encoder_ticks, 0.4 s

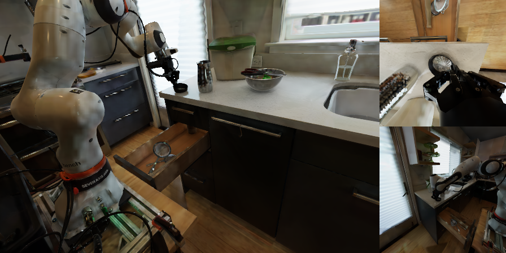R joints 22 30 2 -92 -16 126 34, 659 249 32, 14 -16 -98, 3 99 -16, 5. Camera -100 -567 370, 62 61 -50, 64 -76 -13
2302,2392,2073,997,1863,3476,2438,5

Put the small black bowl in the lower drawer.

2300,2351,2078,989,1867,3443,2432,0
